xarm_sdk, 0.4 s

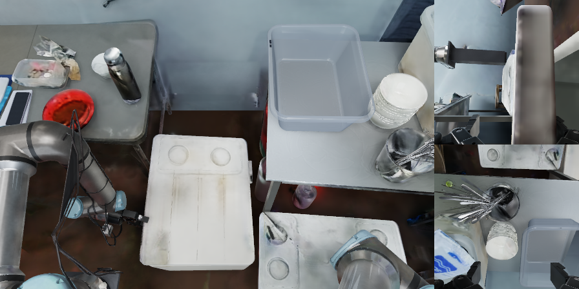R 371 -463 1218, 48 -2 -87, 2 100 -1, 88. L 301 343 462, -19 -97 -12, -1 13 -99, 88. Camera 6 -1 1728, 46 6 -89, 3 -100 -5
right.set_servo_cartesian([371.0, -462.8, 1218.2, -179.3, 29.0, 179.1])
right.set_gripper_position(850)
left.set_servo_cartesian([300.5, 343.2, 461.9, -96.9, -2.1, 169.1])
left.set_gripper_position(849)

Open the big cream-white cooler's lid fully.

left.set_servo_cartesian([300.1, 301.3, 575.5, -117.7, -11.2, 164.5])
